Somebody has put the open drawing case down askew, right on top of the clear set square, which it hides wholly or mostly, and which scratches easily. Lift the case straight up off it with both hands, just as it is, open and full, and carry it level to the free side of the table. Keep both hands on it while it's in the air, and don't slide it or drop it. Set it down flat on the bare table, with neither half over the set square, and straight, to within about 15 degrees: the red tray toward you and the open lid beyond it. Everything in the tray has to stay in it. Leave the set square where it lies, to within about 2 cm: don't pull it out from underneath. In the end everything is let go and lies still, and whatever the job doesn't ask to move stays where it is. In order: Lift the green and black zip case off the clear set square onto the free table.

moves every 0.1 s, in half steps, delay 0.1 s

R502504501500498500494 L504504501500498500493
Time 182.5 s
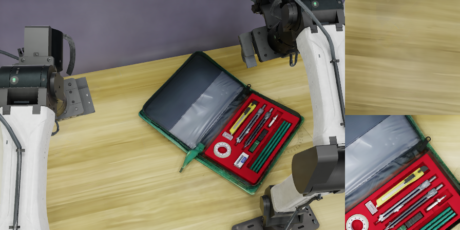C556 R550677409488588546596497530080 L443677370482588544595503532080

R503506503498498499494 L512506502498498499493
R507524511494492495489 L537524505494492495489
R510540519489486494492 L563540508489486494493
R517566530483478489489 L595568513484476492490
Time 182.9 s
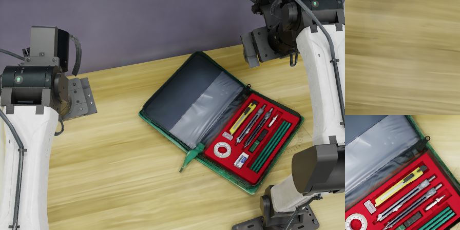C556 R551679409489589544595496531068 L449678371485589543595501531069

R520582539482470488493 L612584514480464489493
R520588542480464486490 L621594516479456488489
R519588544480460486493 L623592518479450488492
R519586544482458488489 L623590518482446488489
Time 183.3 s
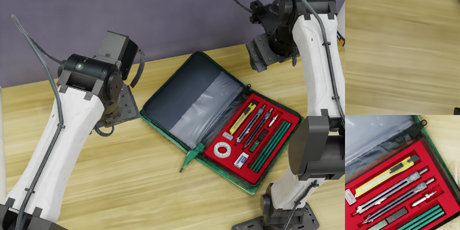C556 R555695416492595529589494545054 L474695374487595527591501542053

R520588542480458489492 L624588519482446488493
R521588541479458488489 L628580520484448485489
R521588541479458488493 L633574521486450483493
R521584535480460486490 L631570517484454482489
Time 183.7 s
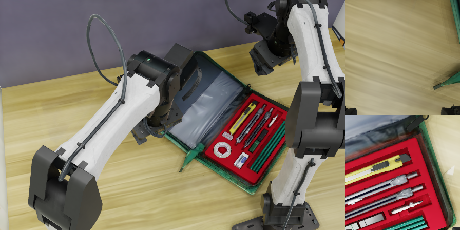C556 R558708422493598517580496560042 L493709377487598516582501557042

R523574535483464486493 L626568513483458483493
R523562532485468487489 L612564509481462485489
R524556530486470489492 L601560505483464486493
R523546526488474490489 L585550500483468489489
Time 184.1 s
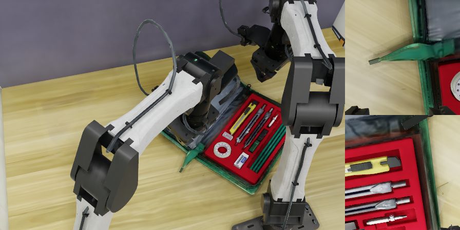C556 R561722428497600506569498573026 L514722381494600506570499571027

R520540519489476491493 L574544498484472492493
R517532514491480492490 L558534496487478494489
R514526509489484494493 L543528491487482497493
R511518506491488495495 L526522487487488500495
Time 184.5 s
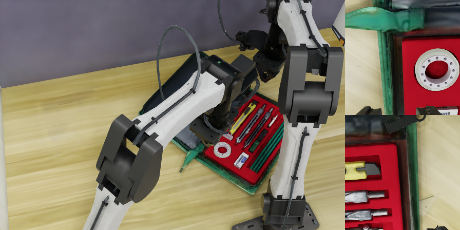C556 R563727431500600503562498578015 L524727382499600503564499577015

R509512502493490496500 L517516488489490501500
R507508498493494499500 L507512485489494504500
R504504495494496501500 L500510484491496505500
R504504495494496501500 L495508483489498507500
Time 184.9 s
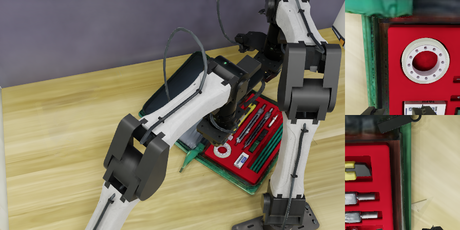C556 R564728432502600502560497580014 L527728383501600502561498579014

R504502493494496501500 L494508482489498507500
R504502493494498501500 L491508482491498508500
R504504493494498501500 L490508481491498508500
R504504493494498501500 L490508484492498506500
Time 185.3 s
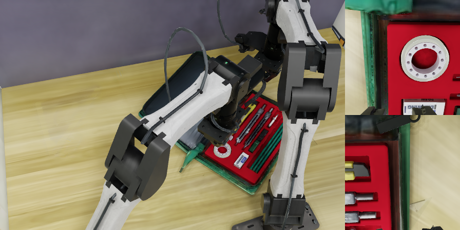C556 R564728432502600502559497580014 L527728382500600500560500580014

R501502493 L493504489493498505500
R501500493 L497502495
R499498494
hold
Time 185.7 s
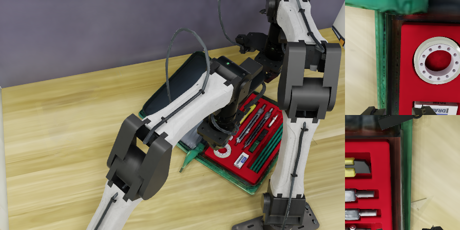C556 R565728432502600500559499581014 L526729381498600497560503580014

hold
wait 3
R499510502 L496510499
R497518503 L491520498501502498500
R496542505 L484546497
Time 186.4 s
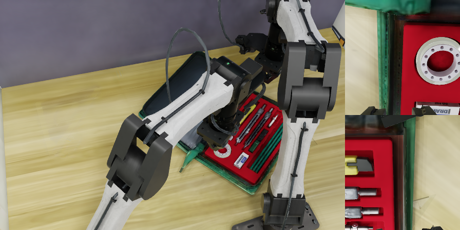C556 R565729432502600500559499581014 L525733379496600495560507580014

R496566505 L480556499504504498500
R496578505499498502500 L489548507508504494500
R495576509 L497538516512506489500
R496560512 L502522523516504487500
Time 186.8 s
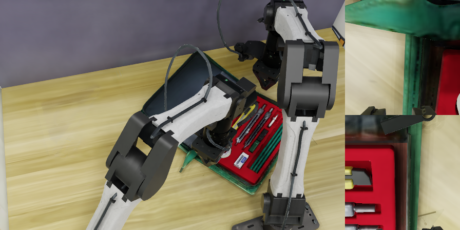C556 R565738431502600497558501581014 L522744376493599491560511579014

R496546512 L502512523514504489500
R495530509 L505496522513502490500
R495522506 L505486522512502489500
R496518502 L505484522512502489500
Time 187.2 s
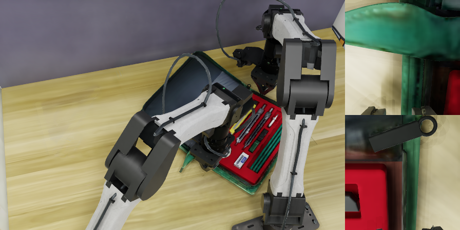C556 R565742432502600500558499581014 L522748376494599492561510579014

R496516499 L505484522512502489500
R495516496 L505484522512502492500
R495514496 L505484522512502492500
R494514495 L505484522512502492500
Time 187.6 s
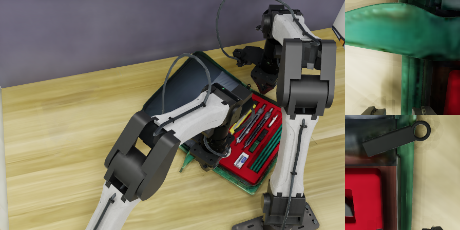C556 R565743433502600500558499581014 L522748376494600492561510579014

R495512496 L505484519512500492500
R496508499 L503484518511500493500
R496502499 L503486515507500495500
R496500499 L502492507
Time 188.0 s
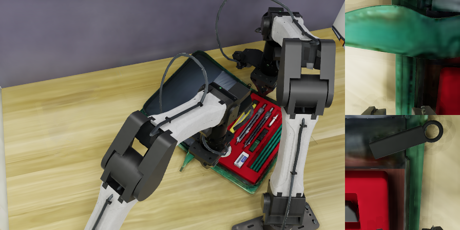C556 R564744432502600499558500581014 L523746380500600498561501579014

L495500493
L493504489496500505500
L493502489496500505500
L493502489496500505500
L495502491496500505500
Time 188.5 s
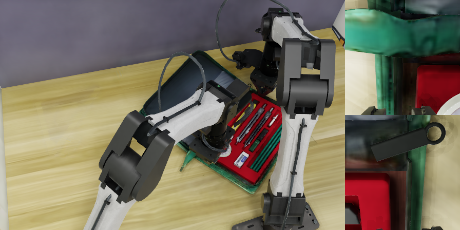C556 R564744432501600499558500581014 L523746380500600499561501579014

L495502493
L497502497
L498502499
hold
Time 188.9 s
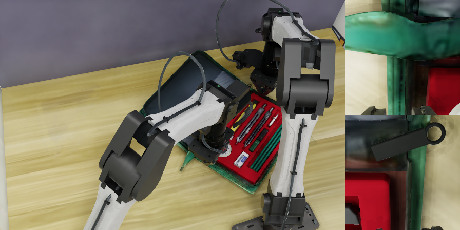C556 R564744432501600499558500581014 L522746379498600497561503579014

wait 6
R502498504 L503504505
R503500505 L505504507
R503502505 L505506507
R502506507 L502514501
R501510506 L498522499
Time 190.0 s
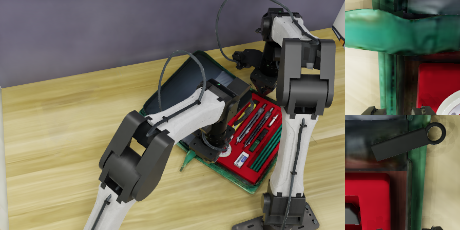C556 R564744432501600499558500581014 L523745380499600499561501579014

R501516506 L500528497
R501522506 L498532499
R502526504 L498538499
R502526504 L497538497
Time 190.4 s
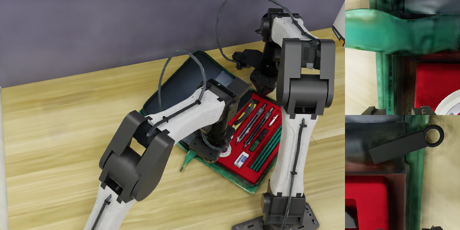C556 R564746432501600500558499581014 L523745381500600499561500579014

R502528504 L497542495
R500530503 L495544493496500505500
R502528501 L494542492496500505500
R502524501 L494538492496500505500
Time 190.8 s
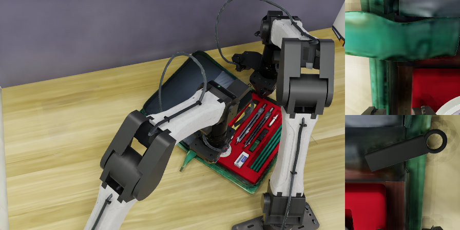C556 R564748432501600500558499581014 L523747381500600500561500579014

R500518503 L494532492495500503500
R502516501 L494532492495500503500
R502514501 L494532492495500503500
R502514501 L494532492495500503500
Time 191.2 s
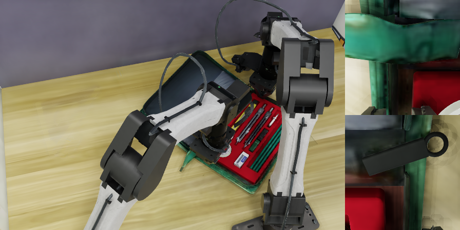C556 R564748433501600500558499581014 L523747381500600500561500579014

R502512501 L495532493495500503500
R502508501 L495532493495500503500
L495532493495500503500
L495532491495500503500
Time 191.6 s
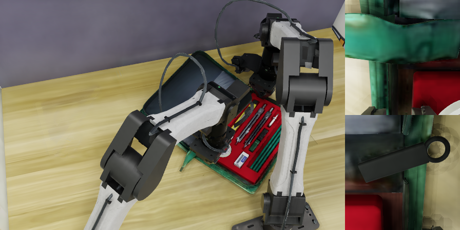C556 R564749433501600500558499582014 L523747381500600500561500579014

L495532491495500503500
L496532492495500503500
L495532493495500503500
L495532493495500503500
L494522492495500503500
L494514492495500503500
L494506492495500503500
L495498491495500503500
L495494491495500503500
L495490491495500503500
L495488493
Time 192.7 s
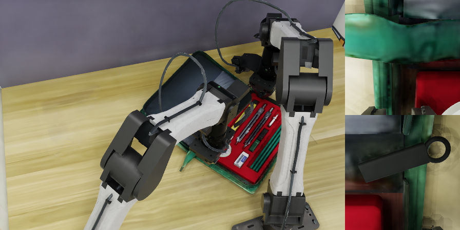C556 R564749433501600500558500582014 L523747380499600498561502579014

L498490496
L498492496
L500494497
L500494497
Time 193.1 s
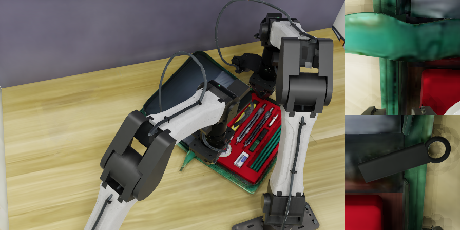C556 R564749433501600500558500582014 L523746380498600498561503579014

L501494498
L501494498
L501494498
hold
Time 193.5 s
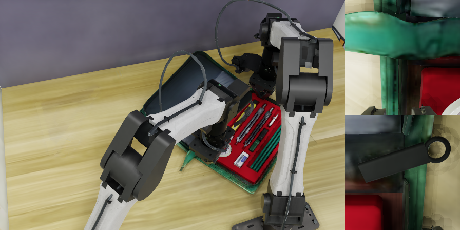C556 R564749433501600500558500582014 L523745380498600498561503579014

hold
hold
hold
hold
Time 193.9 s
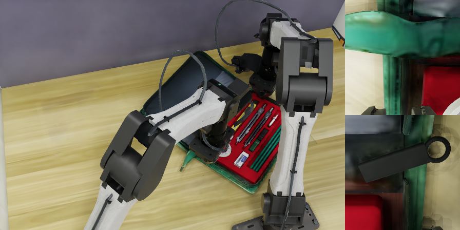C556 R564749433501600500558500582014 L523745380498600498561503579014

hold
L500504500
L500508500
L501512498
L501518498
L501524498
L500530497
L498530496
L498532496
L498534496
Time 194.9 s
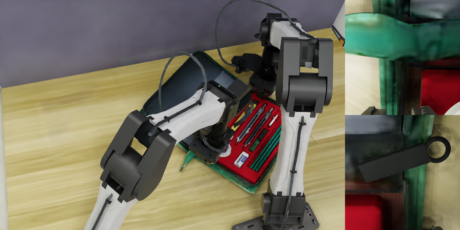C556 R564749433501600500558500582014 L523747380499600498561502579014

L498534496
L497530495
L498524496
L497520495
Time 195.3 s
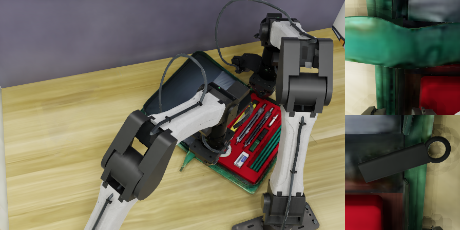C556 R564749433501600500558500582014 L523748380499600498561502579014

L497520495
L497520495
L498518496
L500512497
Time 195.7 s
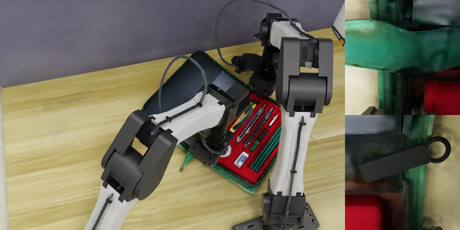C556 R564749433501600500558500582014 L523749380498600498561502579014

L500512497
R500502497498500499487 L500506500499500502487
R500500497498500499487 L502500501499500502487
hold
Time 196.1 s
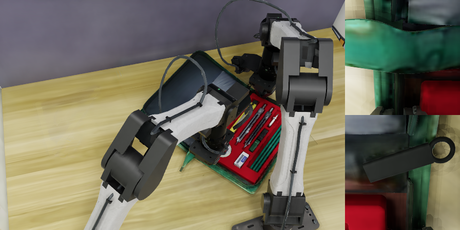C556 R564749433501600499558501581003 L523749380499600499561502579005

hold
hold
hold
hold
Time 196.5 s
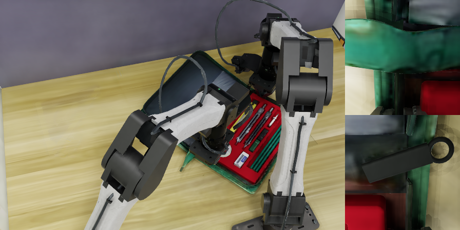C556 R564749433501600499558501581003 L523749380499600498561502579005

hold
hold
hold
hold
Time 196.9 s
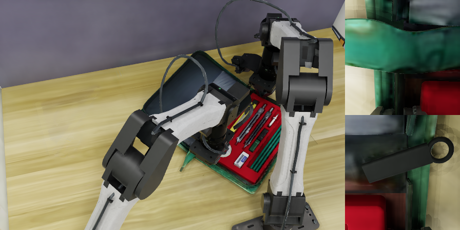C556 R564749433501600499558501581003 L523749380498600498561503580005

R500498500 L498498499
R500494500 L498494499
R503476500 L498476499
R503460500 L498460499
R503440500 L498440499
R500420500 L497424500
R495416496504500498498 L487424500503504500496
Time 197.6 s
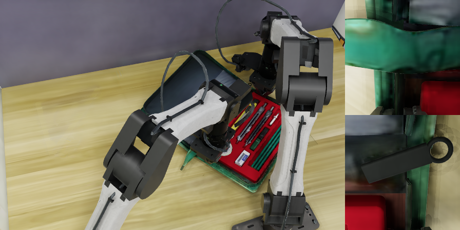C556 R564746433500600497558502581003 L523744380498600496560505580005

R489420491506502499498 L476428498504506498496
R468432476507510498498 L444442493504512498496
R445434466507514498498 L412446488504520498496
R414436450508522499498 L369450483506528499496
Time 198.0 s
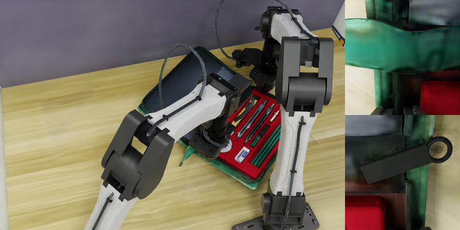C556 R561743431501600495561504579003 L519741380498600495562505578005

R399444441510528498498 L345456484506534499496
R391450434510532498498 L334464488507538498496
R390454436513534497498 L330468493510540498496
R390456436513536497498 L334472498511540496496
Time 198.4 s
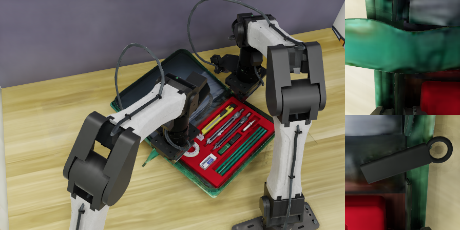C556 R543741420501600493572504570003 L494739375497600492573508568005

R391458434513536497498 L335472499514542496496
R391460434513536497498 L338472502515542497496
R391462431513536497498 L340472503515542497496
R390466429513538497498 L344472504517544498496
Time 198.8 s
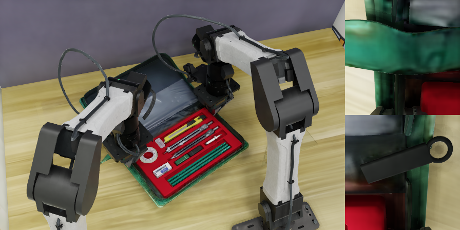C556 R520740408501600494583502556003 L464739372499599490584506554005

R393468425511538496498 L346472506518544500496
R397472424510538498498 L351474505520544501496
R401476425508538496498 L359476508522544502496
R415490436508536496498 L381488513523542503496
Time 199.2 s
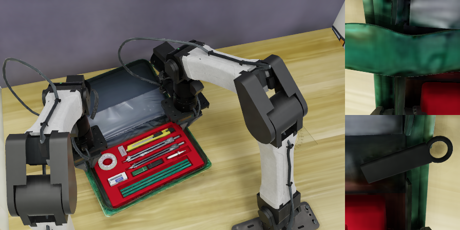C556 R504739397501600496590501544003 L443739370502599488591503542005

R428502446507532495498 L398500517523538503496
R452520464505524497498 L428514521523530506496
R473530476504520495498 L450524526522526505496
R496530489504516495498 L473526530521520506496
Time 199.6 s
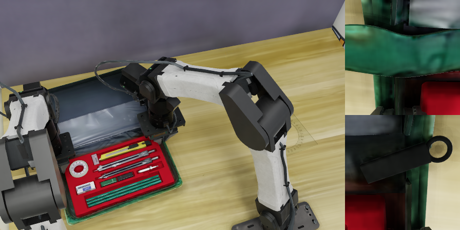C556 R492743390500600498594500535003 L430743368502600490594502533005

R504528495504512495498 L486524530519516505496
R507520501505510497498 L490516528519512505496
R507516501505508497498 L491510526517510504496
R507510501505506497498 L491506524516508505496
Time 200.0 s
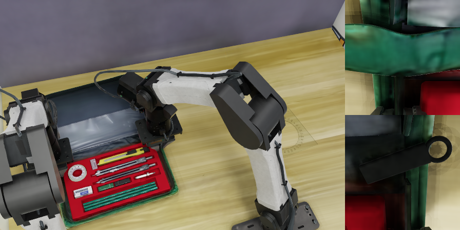C556 R492748389501600497595500532003 L429748369501600492595501530005

R507508501505506497498 L492504522516508505496
R507506501505504497498 L494502521515506504496
R507508501504504498498 L495502519515506504496
R507506501504504498498 L493500518515506504496
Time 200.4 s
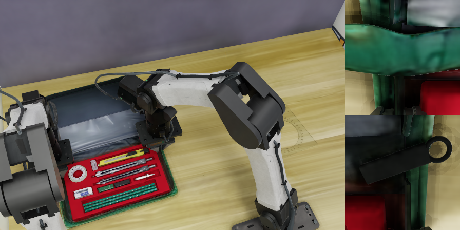C556 R492749389501600498595500532004 L429749369501600493596501529006

R507506501503504497498 L495500516513506503496
R508506499 L495500516513506503496
R508506499 L495500516512506504496
R507506501 L495500516512506504496
R507506501504504498498 L495500516512506504496
R507506501 L495500516513506503496
R507506501 L495500516513506503496
R506504499503504497514 L496500512512506504514
R506500499503504497507 L498500509512506504505
R503498500 L497496510512504504500
R497496497 L496494507510502503500
R498490499 L498488509509500502500
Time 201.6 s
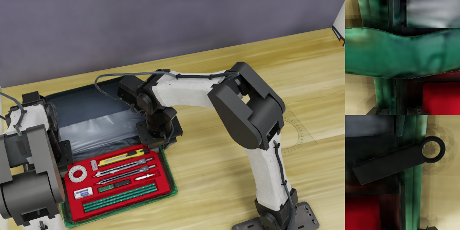C556 R493749390502600499595498532009 L428750369500600494597502526009

R498486499 L498482509509500502500
R498478499 L498474509509498502500
R498468499 L497466510509498502500
R498454499 L497450510510498503500
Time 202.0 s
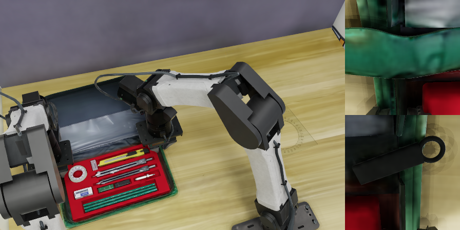C556 R493749389503600498595498532009 L428750369500600494597502525009

R497442500 L497436510510498503500
R501424498508504506525 L498416509516496505525
R504408495511504512525 L498402506523496506525
R509394492514504517537 L501396498525496507537
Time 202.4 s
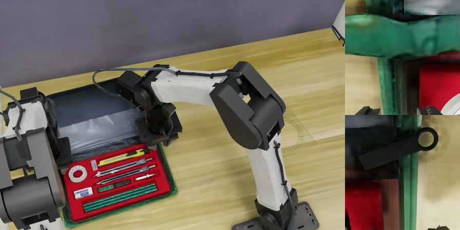C556 R493744389504600498595497532033 L428743369499600497597502525033

R508386491516504521524 L503394497526496509524
R508398491515504520528 L503406497523498506529
R509412492513504516517 L501416498521496506517
R508432491510504513516 L500432500519496505516
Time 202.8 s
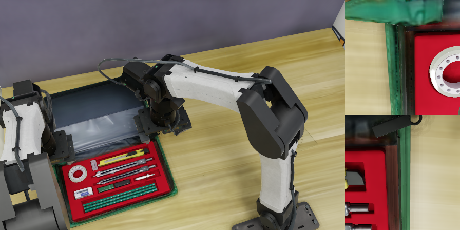C556 R494731388496600504595503532074 L429730367496600506597502525074

R505440494508504512508 L500442503517496504507
R500448497508504512505 L499454504515496504505
R498454499510504510500 L498460509515496504500
R496460502508504512500 L498464512515496504500
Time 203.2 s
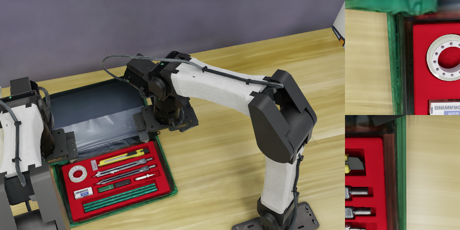C556 R495728387495600505595503532080 L429727366496600506597502525080

R496460502508504512500 L497466513515496504500
R494462501507504511500 L497466513515496504500
R494462501507504511500 L496466515515496504500
R494468501506504508500 L496466515515496504500
